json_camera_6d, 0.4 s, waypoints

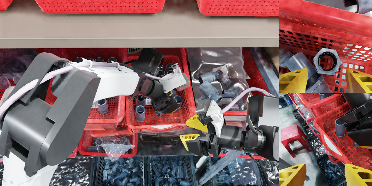R 130 102 532, -81 -4 58, 47 -64 61, 46. L 110 20 663, 67 28 69, 27 77 -58, 47. Camera 617, 0 -58 -81
{"right": {"position": [0.130, 0.102, 0.532], "rotation": [-0.348, -0.768, -0.537, 0.466, -0.639, 0.612], "gripper": 0.046}, "left": {"position": [0.110, 0.020, 0.663], "rotation": [0.695, -0.570, -0.438, 0.269, 0.771, -0.577], "gripper": 0.047}}

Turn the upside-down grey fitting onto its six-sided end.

{"right": {"position": [0.130, 0.102, 0.532], "rotation": [-0.345, -0.769, -0.538, 0.463, -0.638, 0.615], "gripper": 0.046}, "left": {"position": [0.127, 0.025, 0.681], "rotation": [0.685, -0.587, -0.432, 0.299, 0.767, -0.568], "gripper": 0.047}}
